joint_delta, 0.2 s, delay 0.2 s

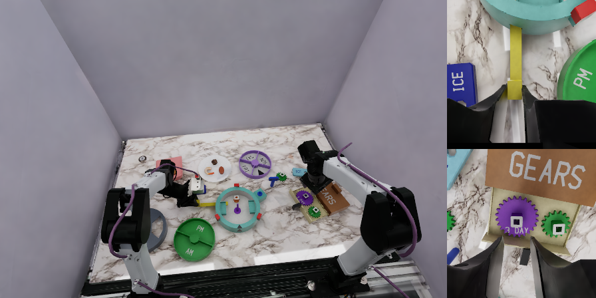R joints 6 93 68 -54 25 67, 319 -310 100, 21 -40 -89, -89 -45 -1, 32. L joints -6 109 69 -44 51 84, 333 162 48, -4 -77 -64, -100 5 0, 15. Camera -100 73 882, 65 -4 -76, -9 -100 -2

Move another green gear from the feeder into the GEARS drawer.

R507524499512519523501 L500500500500500500486
